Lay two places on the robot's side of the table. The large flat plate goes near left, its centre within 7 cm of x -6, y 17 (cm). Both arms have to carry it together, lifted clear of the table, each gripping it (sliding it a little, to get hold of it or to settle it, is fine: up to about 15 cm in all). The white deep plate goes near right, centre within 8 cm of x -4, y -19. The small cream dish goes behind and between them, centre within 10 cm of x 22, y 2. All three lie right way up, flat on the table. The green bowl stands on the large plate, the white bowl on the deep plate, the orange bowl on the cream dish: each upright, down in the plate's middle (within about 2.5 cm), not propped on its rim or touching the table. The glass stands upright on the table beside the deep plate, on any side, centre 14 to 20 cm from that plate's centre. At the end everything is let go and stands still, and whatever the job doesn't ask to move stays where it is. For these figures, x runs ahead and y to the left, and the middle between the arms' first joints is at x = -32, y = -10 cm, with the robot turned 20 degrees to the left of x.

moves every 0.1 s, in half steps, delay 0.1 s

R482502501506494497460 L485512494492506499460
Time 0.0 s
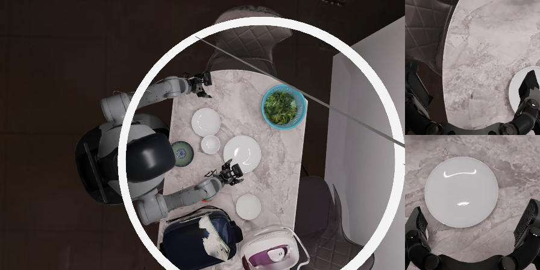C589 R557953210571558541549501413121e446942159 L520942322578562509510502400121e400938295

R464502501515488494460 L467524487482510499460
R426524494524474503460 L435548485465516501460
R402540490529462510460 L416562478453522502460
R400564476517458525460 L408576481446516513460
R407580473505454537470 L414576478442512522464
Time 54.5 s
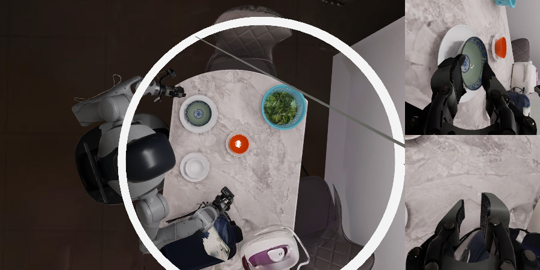C589 R546945167559573535569476432021e441921121 L483958314591538482527415454021e359917284

R508466356497504506500
R508466356
R506468355497504504500e493448463
R504472355497504506500e496438457
R496480354497506508500
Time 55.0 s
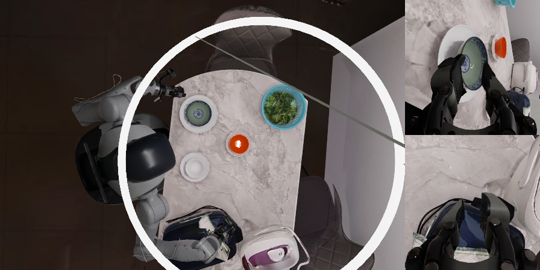C589 R546937132557575533569478431021e437913115 L483958314591538482527415454021e359917284

R492484355499510506500
R484490356501516506500
R477496358503520508500e491450477
R469506360505524509500e485450480
R459516363505528511500
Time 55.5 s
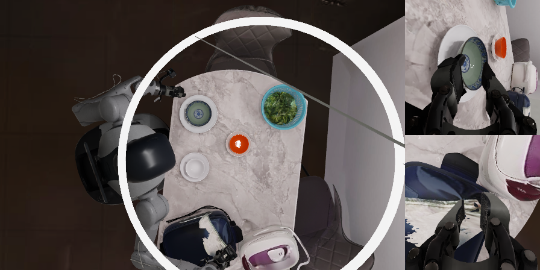C589 R542934097556578528562483423021e437903109 L483958314591538482527415454021e359917284

R448526369507538509500
R441532375509542507500
R427548385511550508500e463490505
R420558392513556508500e456488508
R416562406513552508500
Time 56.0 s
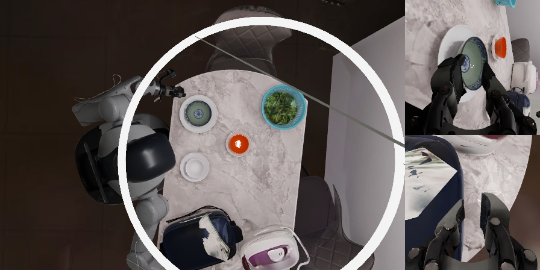C589 R528942067558580513531493405021e432899108 L483958314591538482527415454021e359917284

R421558416514550504500
R444542442510536501500
R459530462506524501500e479486503
R482514483502512500500e484480498
R485510494
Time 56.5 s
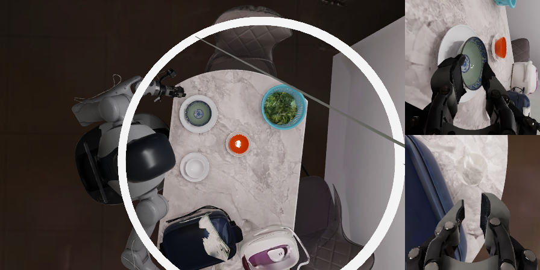C589 R514952053559581501499502400021e426899111 L483958314591538482527415454021e359917284

R496504499
hold
hold
R508512497502494502540
R519524497501486506540
